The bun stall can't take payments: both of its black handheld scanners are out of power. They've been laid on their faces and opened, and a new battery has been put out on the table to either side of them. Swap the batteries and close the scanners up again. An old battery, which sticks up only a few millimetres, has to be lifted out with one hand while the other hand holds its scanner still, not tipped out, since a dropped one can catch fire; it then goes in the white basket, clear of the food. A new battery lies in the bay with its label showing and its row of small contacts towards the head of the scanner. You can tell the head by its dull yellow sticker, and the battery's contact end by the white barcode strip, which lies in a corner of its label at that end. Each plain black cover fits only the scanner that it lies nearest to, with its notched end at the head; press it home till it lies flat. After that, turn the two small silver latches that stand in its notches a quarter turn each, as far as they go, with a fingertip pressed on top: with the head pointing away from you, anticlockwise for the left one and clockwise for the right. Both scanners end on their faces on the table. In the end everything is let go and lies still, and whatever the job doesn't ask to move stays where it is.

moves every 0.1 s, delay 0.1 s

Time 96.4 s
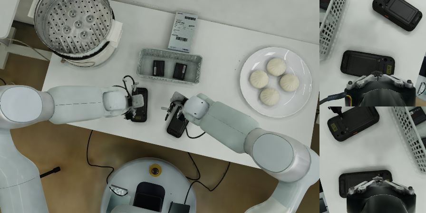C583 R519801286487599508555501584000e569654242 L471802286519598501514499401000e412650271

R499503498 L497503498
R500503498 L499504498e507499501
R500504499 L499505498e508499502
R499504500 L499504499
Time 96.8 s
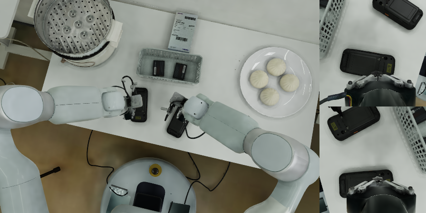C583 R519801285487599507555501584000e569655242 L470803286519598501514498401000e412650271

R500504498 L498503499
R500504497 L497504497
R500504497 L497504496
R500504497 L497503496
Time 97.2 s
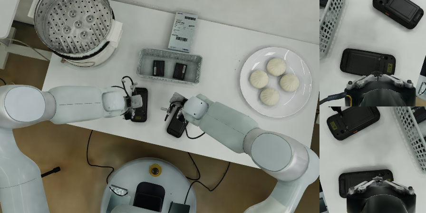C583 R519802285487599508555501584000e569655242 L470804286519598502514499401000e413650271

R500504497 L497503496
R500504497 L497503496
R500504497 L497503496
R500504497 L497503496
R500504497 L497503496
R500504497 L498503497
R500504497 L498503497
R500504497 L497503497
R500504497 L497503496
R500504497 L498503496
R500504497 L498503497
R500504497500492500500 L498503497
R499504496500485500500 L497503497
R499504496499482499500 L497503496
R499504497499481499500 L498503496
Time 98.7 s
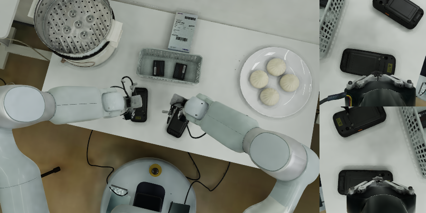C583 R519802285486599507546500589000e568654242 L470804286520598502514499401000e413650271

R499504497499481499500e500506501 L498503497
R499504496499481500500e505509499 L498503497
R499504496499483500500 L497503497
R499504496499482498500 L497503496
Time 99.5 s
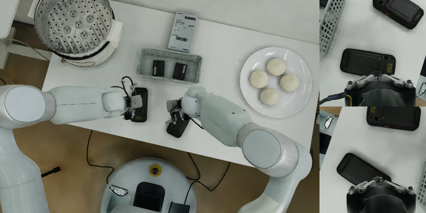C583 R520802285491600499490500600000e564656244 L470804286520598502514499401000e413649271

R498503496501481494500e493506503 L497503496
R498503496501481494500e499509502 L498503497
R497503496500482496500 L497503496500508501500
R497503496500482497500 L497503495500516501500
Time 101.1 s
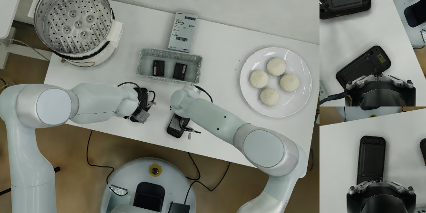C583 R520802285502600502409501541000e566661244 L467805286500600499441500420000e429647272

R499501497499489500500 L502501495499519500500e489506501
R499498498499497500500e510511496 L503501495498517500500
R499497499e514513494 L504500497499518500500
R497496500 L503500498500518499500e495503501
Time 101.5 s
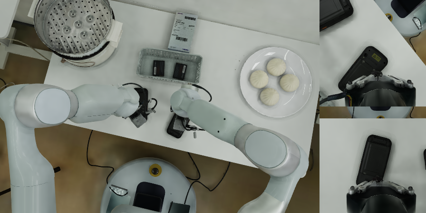C583 R521802285502600502403502526000e567662244 L467805286499600499419499441000e428647272

R498495500 L502500498500518499500e489505501
R498493500 L503500497499518499500
R499491501e509504496 L504499497499518500500
R499490502e511506495 L502499500500518500500e495502500
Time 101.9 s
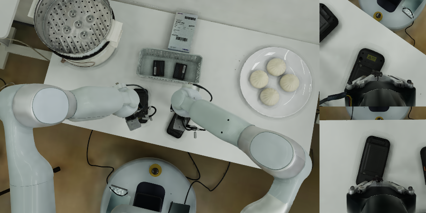C583 R520799285502600501404501526000e570663242 L467805285499600499406499465000e426648272

R500491502500500500514 L501498503501518500500e490504501
R501492503500500500507 L503499501500517499500
R502491505500500500513 L504499500500518499500
R503491506500500500507 L502499501500519500500
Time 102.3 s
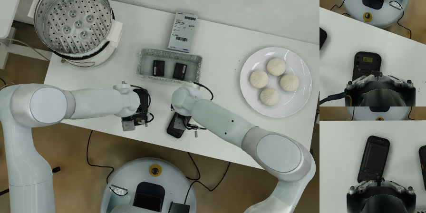C583 R521796285502600501403502526008e573663241 L467805286499600499400499491000e425649273

R504491508501501500517e509503495 L501499501500519500500e492504501
R505492509501501500512e510505495 L501499501500518500500e486506501
R505494507500501501518 L504496502500509499500
R505494507500500500513 L507494503
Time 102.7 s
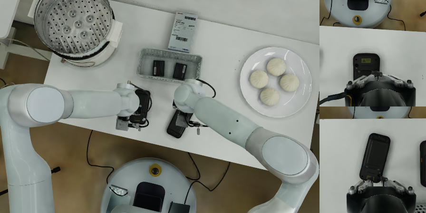C583 R523793288502600501404502526024e575663240 L466805287498600500401498516000e424649273

R506493508500500500518 L510491504500506499500
R505492509501500500512 L514488504501512499500e497499499
R505493509501501500516 L518491505501515499500e497503500
R503495507500501500511e505503497 L518496501500514499500
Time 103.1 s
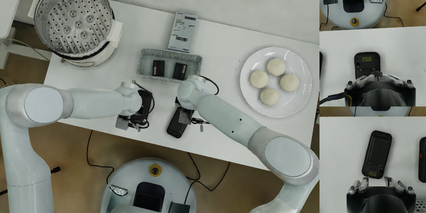C583 R525791290502600501403502526044e576663239 L469802287498600500404498528000e424649272

R503496505500500500507e505505497 L515499500500511500500
R501498503 L510499501500506500500
R501499502500500500507 L509499502500506499500e492509501
R501499502500501500507 L509500502500508499500e490511502
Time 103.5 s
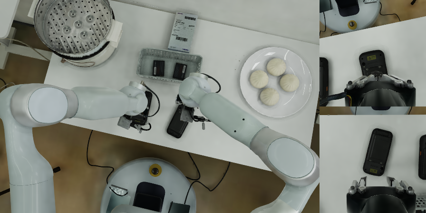C583 R526789291502600501403502526054e577663239 L473802288498600500409498542000e426650273

R501498503500501500505 L511501500500508499500
R501498503 L511501501501508499500
R501498503 L508500501500506499500
R500498502 L505499501500520500500e497505501
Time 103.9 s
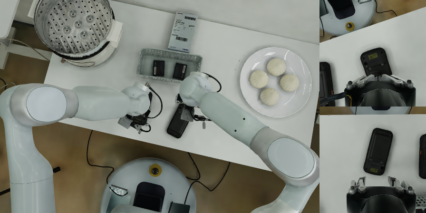C583 R526789292502600501404502526059e577663239 L476803288499600500414499551000e424653273

R500499502 L504499502501536500500e498503500
R500499502 L504499499500540499500
L502499500499540500500
L500498502500540501500
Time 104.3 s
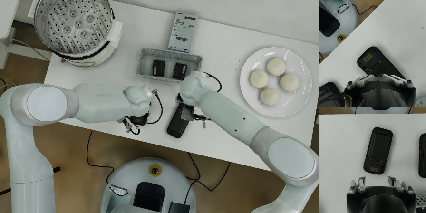C583 R526789292502600501404502527059e577663239 L477803288499600501450499586000e425653273

Re504504498 L501497504501540500500
Re504505498 L501497503501541500500
L500497502500541500500
L500498502500523500500
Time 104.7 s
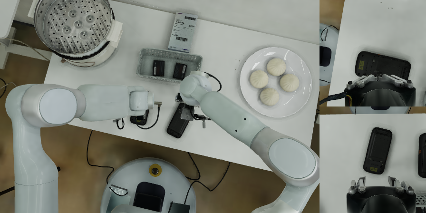C583 R526789292502600501404501527059e578664238 L479803288500600501508499600000e431650273

L498498505501505501500e492504501
L501499504e486508502
L505500500
L504500500
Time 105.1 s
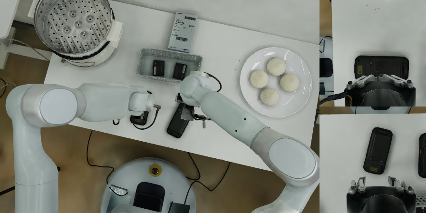C583 R526789292502600501404502527059e578664238 L478803288499600502520499598000e431650273

L502499502
L503499502
L502499501
hold
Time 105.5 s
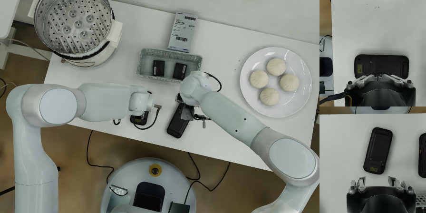C583 R526789292502600501404502527059e578665238 L478803288499600502520498598000e431650273

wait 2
L502499495500503500500
L503498491500505500500
L503498493500504500500
L502499495500504500500e495502501
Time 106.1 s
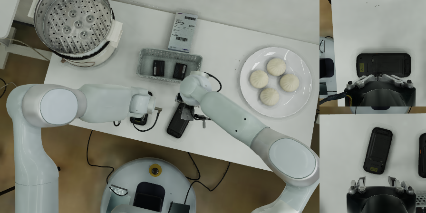C583 R526789292502600501404502527059e578665238 L479803286500600501524499597000e431650273

L502500495500504500500e493504501
L503502492499503499500
L502502494
L500502497
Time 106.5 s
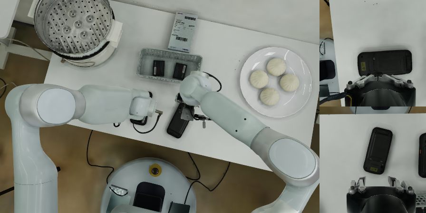C583 R526789292502600501404502527059e578665238 L480803285500600502529498596000e430651273

L500502498
L500503499
L500503499
L500503500e495506501
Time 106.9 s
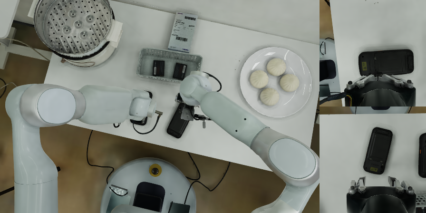C583 R526789292502600501404502527059e578665238 L480803284500600501529499596000e430651273

L499503499e494506501
L498504497
L498503497
L498503497
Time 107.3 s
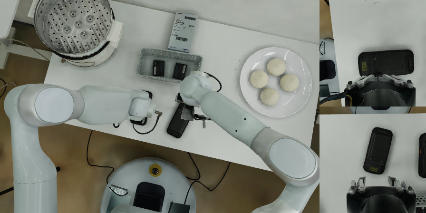C583 R526789292502600501404502527059e578665238 L480804284500600502529498596000e428652273

L498503497
L498503497
L498503497
L498503497
L498503497
L498503497
L498503497
L498503497
L498503497
L498503497
L498503497
L498503497500492501500
L498503497500484501500
L498503497499481500500
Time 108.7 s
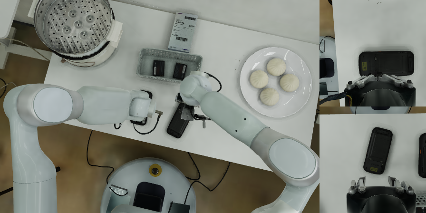C583 R526789292502600501404502527059e578665238 L480804284500600502521498598000e427653273

L498503497499480500500
L498503497499480500500e499502500
L498503497500481500500e505498500
L498503497500482501500
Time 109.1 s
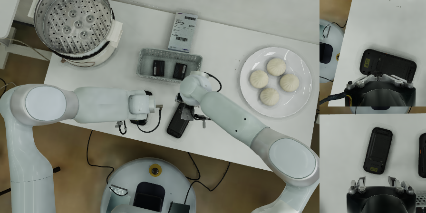C583 R526789292502600501404502527059e578665238 L479804285500600502492498600000e423656274

L498503497500482500500
L498503497499481500500
L498503497499480500500e506497500
L498503497499480500500e510494500
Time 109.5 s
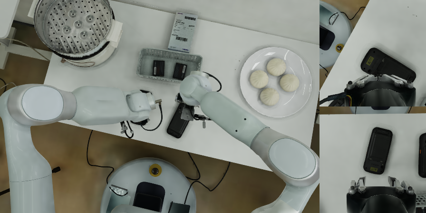C583 R526789292502600501404502527059e578665238 L479804284500600502465498594000e422657274

L497503498500482501500
L498503498500482501500
L498503497499481500500
L498503497499480500500
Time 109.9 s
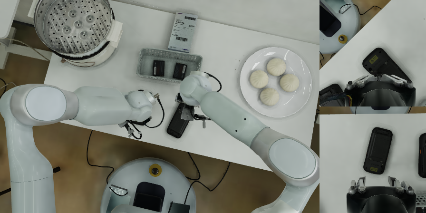C583 R526789292502600501404502527059e578665238 L479804284499600501440498580000e423656274

L497503498500481500500
L497503498500481501500
L497503497499481501500
L497503498499481500500
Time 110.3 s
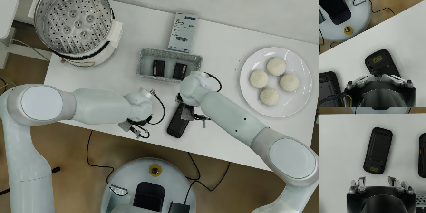C583 R526789292502600501404502527059e578665238 L478804284499600501420499560000e421657274

L497503498499481500500
L497503498500481501500
L497503498500480501500e489513500
L497503497500480500500e486514499
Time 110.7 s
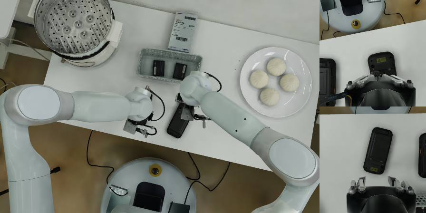C583 R526789292502600501404502527059e578665238 L478804284499600501408499539000e419659274

L498503496499480500500
L499503496499481500500
L499503496499481500500
L500500498499489500500
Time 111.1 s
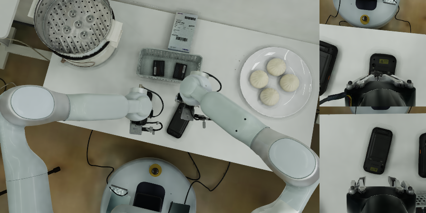C583 R526789292502600501404502527059e578665238 L478804284499600501400499507000e414663273

L501497500499497500500
L496494501499494500500
L491491504500487500500
L488494504500485500500
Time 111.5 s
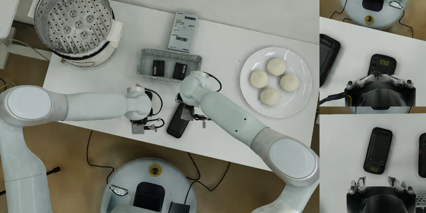C583 R526789292502600501404502527059e578665238 L477803283499600499400499498000e413664273

L489497502500486500500
L489499502500488500500e485506497
L494500499500494500500e490506498
L496502498499494500500
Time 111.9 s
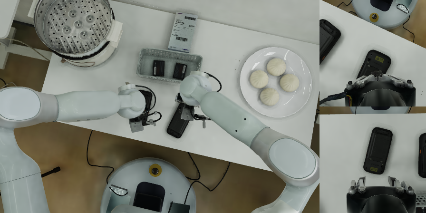C583 R526789292502600501404502527059e578665238 L472801285499600500403499478000e407664272

L495502499499493500500
L492503501500491500500
L492503501500491500500
L495502499499494500500
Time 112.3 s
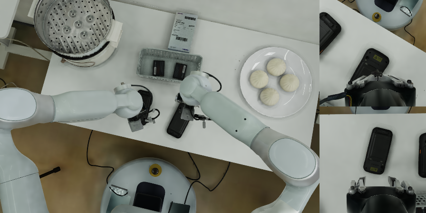C583 R526789292502600501404502527059e578665238 L470802285499600500405499468000e404666271

L498501499499485500500
L500500500500475500500
L500501499500484500500
L501501498499496500500
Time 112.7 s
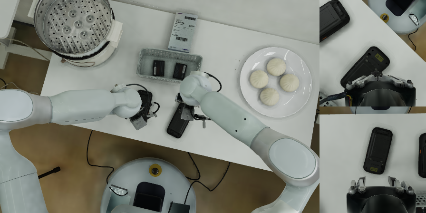C583 R526789292502600501404502527059e578665238 L469802285499600500415499447000e402668270

L500501498e497505499
L500501499e497505499
hold
hold
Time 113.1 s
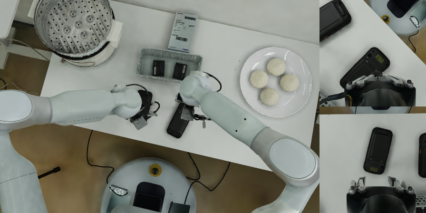C583 R526789292502600501404502527059e578665238 L469802285500600499416499446000e401669270

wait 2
L500502500
L500504499
L500504499
L500504500
L499504499
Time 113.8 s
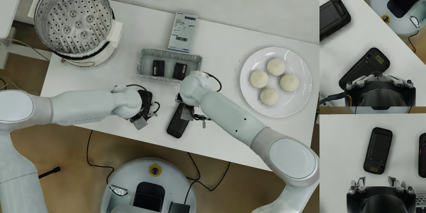C583 R526789292502600501404502527059e578665238 L469804284499600499416499445000e401670270

L498504497
L498503497
L498503496
L498503496
